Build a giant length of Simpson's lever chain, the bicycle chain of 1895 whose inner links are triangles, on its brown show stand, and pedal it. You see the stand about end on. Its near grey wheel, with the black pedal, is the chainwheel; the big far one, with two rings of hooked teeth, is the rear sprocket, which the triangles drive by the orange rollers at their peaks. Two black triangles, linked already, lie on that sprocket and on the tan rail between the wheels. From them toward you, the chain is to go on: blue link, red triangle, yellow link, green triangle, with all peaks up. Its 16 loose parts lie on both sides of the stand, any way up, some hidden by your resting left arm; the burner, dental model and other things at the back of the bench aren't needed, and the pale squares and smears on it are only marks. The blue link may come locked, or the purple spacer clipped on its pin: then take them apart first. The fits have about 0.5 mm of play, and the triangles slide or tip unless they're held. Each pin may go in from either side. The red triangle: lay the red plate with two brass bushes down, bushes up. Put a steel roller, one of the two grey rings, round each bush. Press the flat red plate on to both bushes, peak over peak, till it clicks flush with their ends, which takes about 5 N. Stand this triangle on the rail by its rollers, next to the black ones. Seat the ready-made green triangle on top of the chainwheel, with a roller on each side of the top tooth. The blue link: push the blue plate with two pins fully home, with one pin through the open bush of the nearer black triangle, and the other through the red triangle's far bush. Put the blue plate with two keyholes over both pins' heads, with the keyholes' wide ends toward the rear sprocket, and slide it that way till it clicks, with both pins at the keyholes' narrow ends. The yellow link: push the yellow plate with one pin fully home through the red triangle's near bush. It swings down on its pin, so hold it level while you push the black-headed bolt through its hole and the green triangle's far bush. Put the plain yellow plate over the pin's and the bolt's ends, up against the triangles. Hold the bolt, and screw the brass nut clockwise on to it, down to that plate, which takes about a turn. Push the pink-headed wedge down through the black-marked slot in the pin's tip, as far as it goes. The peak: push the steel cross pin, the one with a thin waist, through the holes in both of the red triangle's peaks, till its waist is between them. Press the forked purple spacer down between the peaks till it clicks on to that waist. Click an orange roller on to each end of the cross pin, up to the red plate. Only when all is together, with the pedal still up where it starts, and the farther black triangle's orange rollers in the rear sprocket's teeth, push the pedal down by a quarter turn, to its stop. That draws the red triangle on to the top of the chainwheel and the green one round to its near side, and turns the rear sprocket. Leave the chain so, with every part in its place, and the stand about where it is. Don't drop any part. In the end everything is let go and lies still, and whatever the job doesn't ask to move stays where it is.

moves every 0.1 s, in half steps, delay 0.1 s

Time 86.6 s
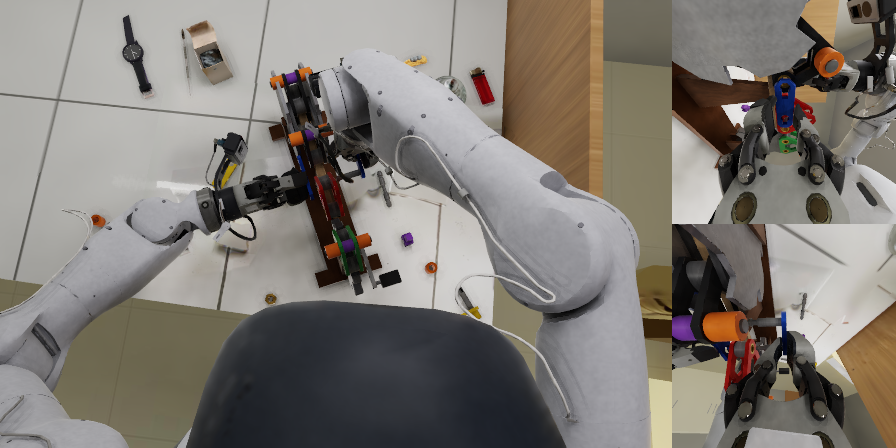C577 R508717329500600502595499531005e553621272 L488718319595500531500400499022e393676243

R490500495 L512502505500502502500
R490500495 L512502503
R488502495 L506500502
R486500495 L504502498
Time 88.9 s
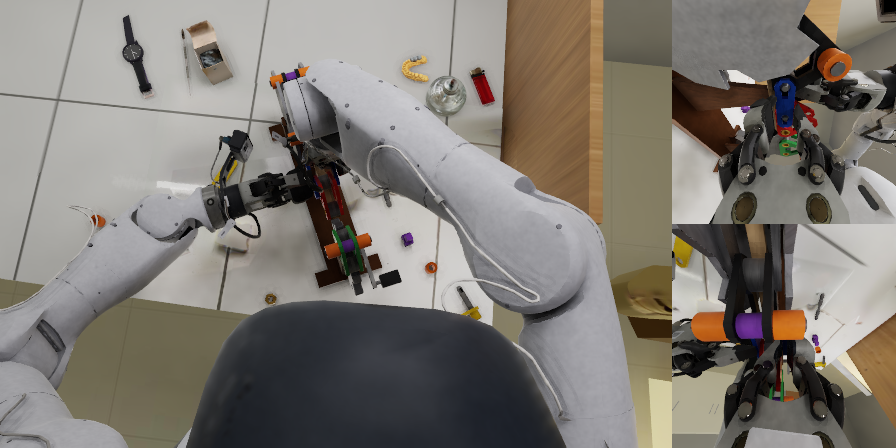C577 R498717326500600502595500531005e548624272 L490718320595501530501400499022e394676244

R494500498
hold
hold
hold
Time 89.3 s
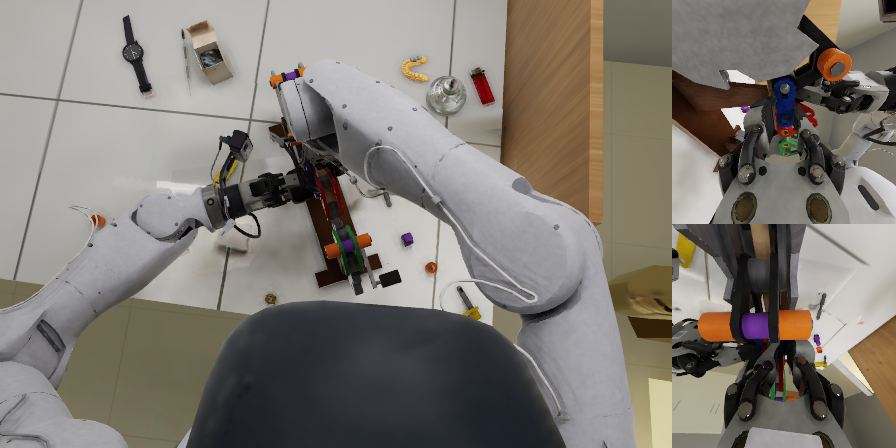C577 R497717326500600502595500531005e548625272 L490718320595501530501400499022e394676244

L498500504
L498498506
L497498510
L497500510
L497500510
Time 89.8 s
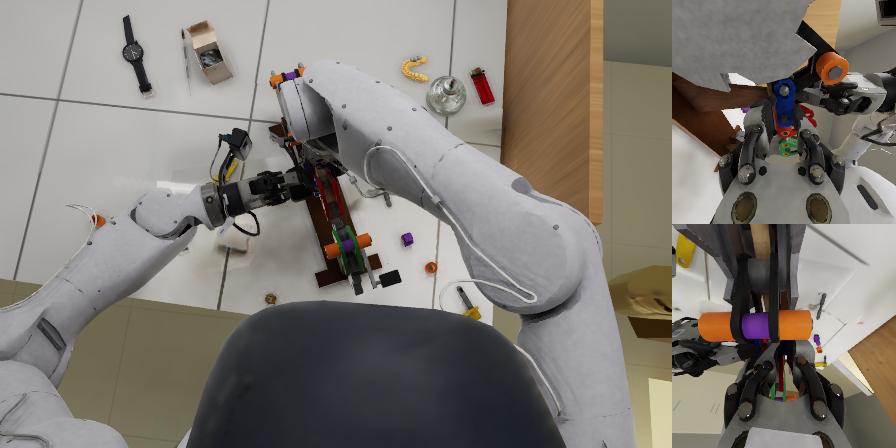C577 R497717326500600502595500531005e548625272 L490718321595501530502400499022e394676245

L497498510
L497498510
L498498506
hold
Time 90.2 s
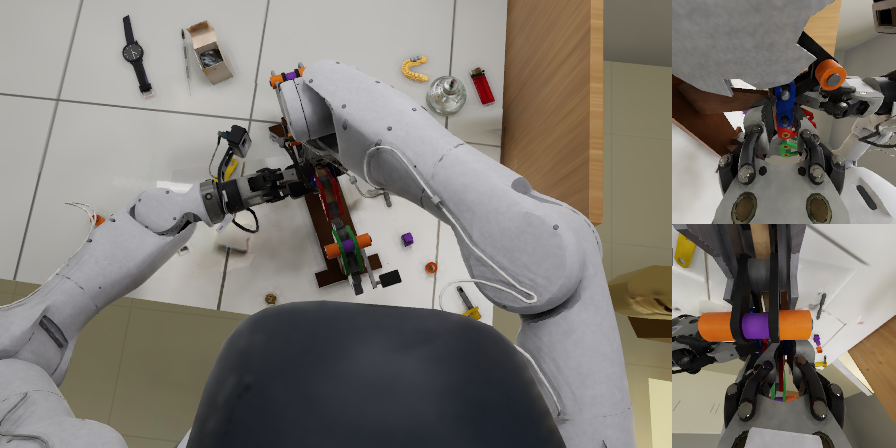C577 R497717326500600502595500531005e548625272 L489718322595501530502400499022e395676245

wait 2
L498500504
L498500508498502498500
L498498506
L498498506
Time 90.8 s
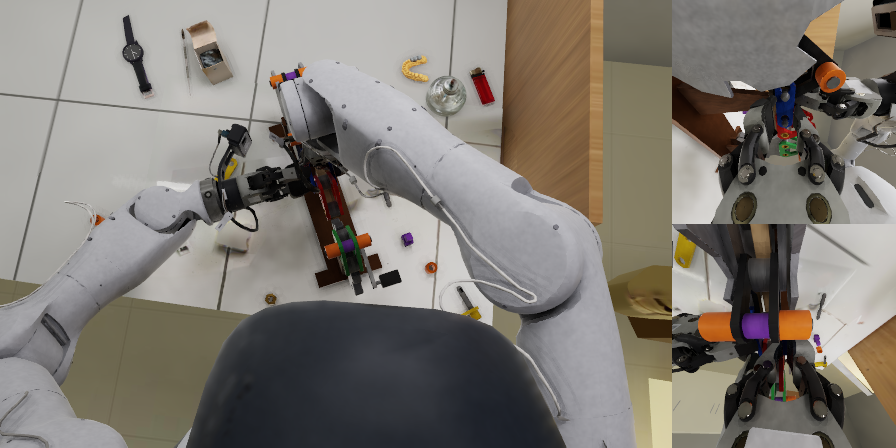C577 R497717326500600502595500531005e548625272 L489718323596501529501400500022e395676246

L500500504
hold
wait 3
R500500498500500500514 L498500502502498500514
R500500498500500500508 L498500502502498500512
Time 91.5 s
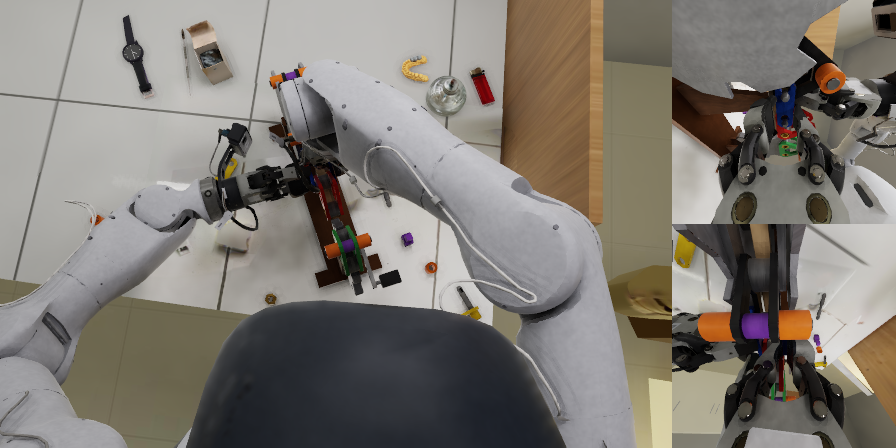C577 R497717326500600502595500531007e548625272 L489718323596500530501400500025e395677246

R500500500500500500505 L500500498500500500508
R502498506 L500502496
R502500504 L500502496
hold
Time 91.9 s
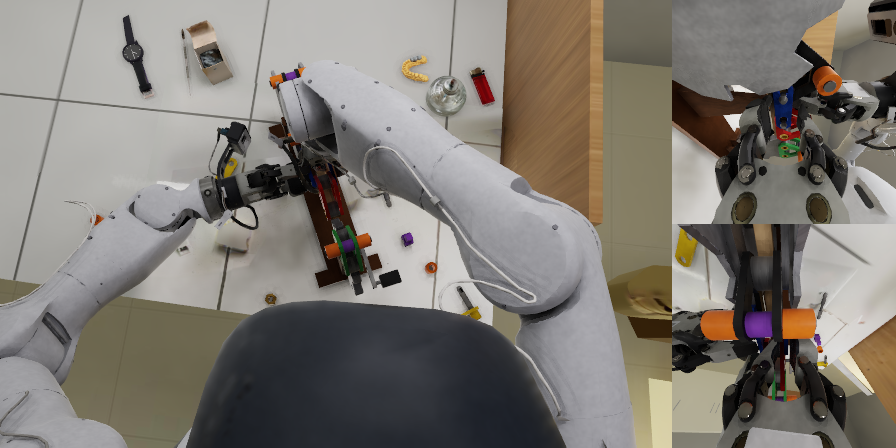C577 R497717326500600502595500531013e548624272 L489718323596500530500400499032e395676246

R502486500 L482502493
R502472500 L467500488
R502456502 L461502490
R502450502 L466500490
